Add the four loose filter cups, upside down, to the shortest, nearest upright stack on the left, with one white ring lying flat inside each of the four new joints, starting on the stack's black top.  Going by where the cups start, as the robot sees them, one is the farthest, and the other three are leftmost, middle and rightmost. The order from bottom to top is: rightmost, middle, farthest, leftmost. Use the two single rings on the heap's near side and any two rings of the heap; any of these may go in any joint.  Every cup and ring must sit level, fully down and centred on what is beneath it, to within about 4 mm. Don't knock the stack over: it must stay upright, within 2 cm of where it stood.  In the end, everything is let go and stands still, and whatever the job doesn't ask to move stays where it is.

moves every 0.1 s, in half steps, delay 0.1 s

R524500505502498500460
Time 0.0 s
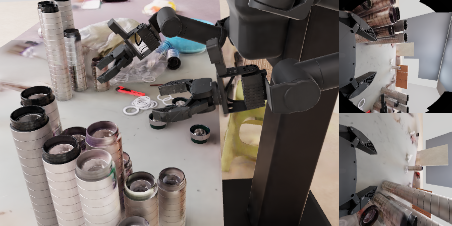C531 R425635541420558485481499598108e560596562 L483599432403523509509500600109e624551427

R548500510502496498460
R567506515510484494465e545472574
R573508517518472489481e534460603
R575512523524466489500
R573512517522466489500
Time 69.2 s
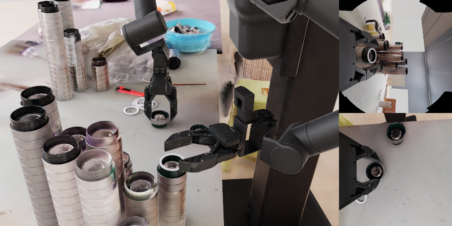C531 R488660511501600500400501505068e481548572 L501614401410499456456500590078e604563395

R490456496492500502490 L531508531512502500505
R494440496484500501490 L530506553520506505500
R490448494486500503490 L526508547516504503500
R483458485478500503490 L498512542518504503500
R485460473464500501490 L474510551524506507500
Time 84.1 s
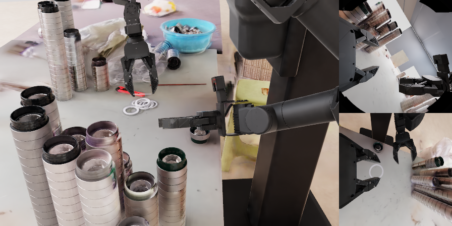C531 R476625484517586451402512487056e486534588 L487628455401499483485554583076e604579422

R511490431482496499500 L470500539484510497500
R513496435482496499500 L473500533484508497500
R512502443484496497500 L475502527486506497500
R507506468490498496500 L485500515494504498500e482512489
R507512476492498498500 L488498508e479512483
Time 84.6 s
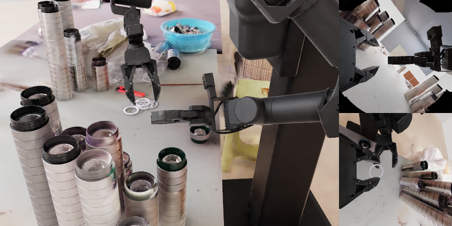C531 R479624470520578440402511483056e484539584 L481629463401501490493564577076e600583422

R507518478492498500500 L488496508
R511520480494500498500 L490496508
R507518486 L488500506
R506516488e493504484 L486500507
R506514490 L486500507e480512491
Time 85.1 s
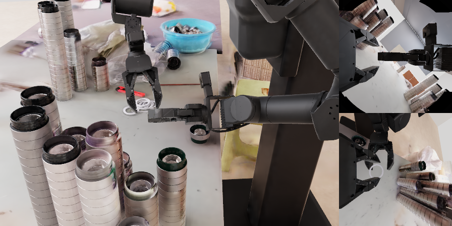C531 R480628465520575437402511482056e484543582 L479629465400500490493564577076e597585421

R504512492 L490500504e481510487
R502510490 L492498504
R504512490 L496498502
R506510492
R504506496
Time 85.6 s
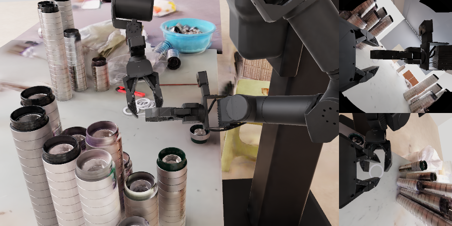C531 R481630463520575437402511482056e483544580 L477629466400500490493564576076e594586420

Le492504492
Le492504492
hold
hold
hold
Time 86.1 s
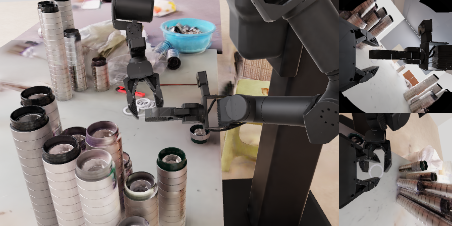C531 R481630463520575437402511482056e483544579 L477629466400500490493564576076e594586419

L500498500500500500474
L500498500500500500474
L500498500500500500479
L500500500500500500492
L500500500500500500494
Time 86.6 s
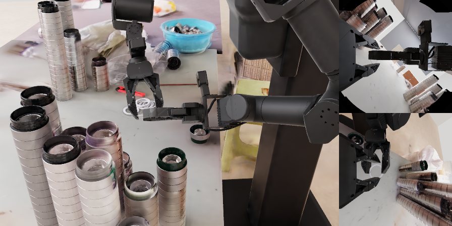C531 R481630463520575437402511482056e483545579 L477628465400500490493564576057e594586419

L500500500500500500494
R500498500500498500528 L500500500500500500494
R500498502500498500528 L500500500500500500504
R497480520502500500522 L509502470506498502500
R492460538504502502508 L516504441510494504500
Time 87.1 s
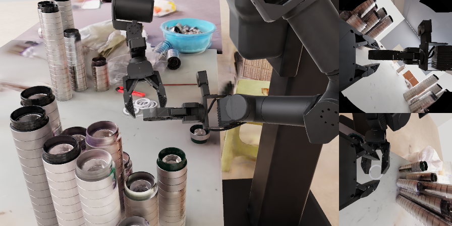C531 R481629464521575438402511481082e483543580 L477628464401500490492562578057e594585417

R488456543 L519506435508494504500
R514478539508502504500 L520492441514492503500
R542502540516504503500 L520476437520490505500
R549506532514502501500 L516472445518490505500
R547512528512502502500 L516466451516490503500
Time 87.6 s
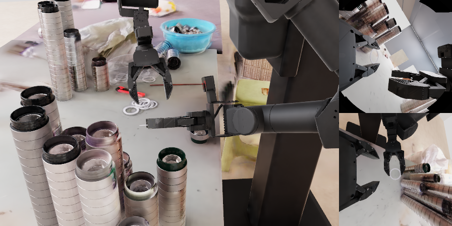C531 R487625474517581444402511485083e485539585 L482625448402497482483550585057e597581410

R545518528516504503500 L516454451518490505500
R547518524514502501500 L514454457518490505500
R547518518514502503500 L514456459520488505500
R549524522520504503500 L514452457526486507500
R557524520520502503500 L514452453528486509500
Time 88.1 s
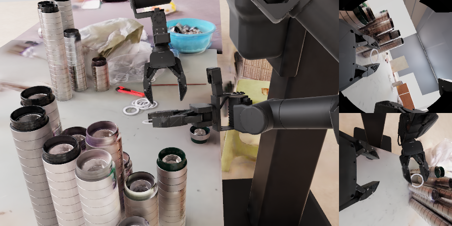C531 R497631480512589456401509492083e483540582 L485614438404497471472532591057e601575406

R551524518520502503500 L514456453526486509500
R553528518520504503500e482516449 L516462451526486507500
R551530516520504503500 L516466449528484507500
R553534520522504503500 L518478443526486507500
R549536520522504503500 L520488439524486507500
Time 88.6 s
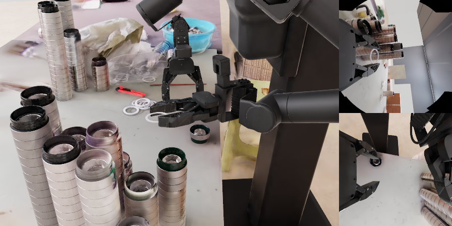C531 R509638485505596473400505498083e479546570 L488605425409500459459506591057e605570402

R553540520522502501500 L521496435512492504500e511474482
R553542520522504503500 L521500435
R547542516520504503500 L522502437
R541540514520504501500 L518502445
R522524507514504501500 L511502466
